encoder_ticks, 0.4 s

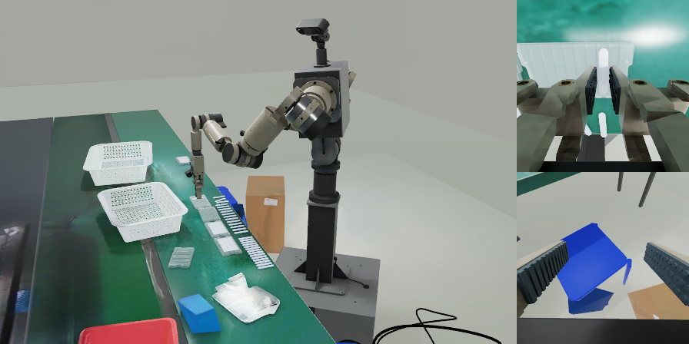R joints 118 -88 69 83 -10 -58 -153, 581 -436 14, 76 -2 -65, -3 -100 -1, 76. L joints -135 -100 135 -71 -21 105 -82, 512 257 26, 0 0 -100, 57 -82 0, 13. Base. Head 50 48. Camera -246 2048 832, 25 -91 -34, -96 -27 0
3395,1042,2836,2995,1934,1383,302,76,514,908,3582,1245,1811,3242,1112,13,0,0,2048,2619,2595

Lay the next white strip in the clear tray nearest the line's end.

3395,1042,2836,2995,1933,1383,302,76,522,889,3579,1178,1817,3313,1037,15,0,0,2048,2617,2594
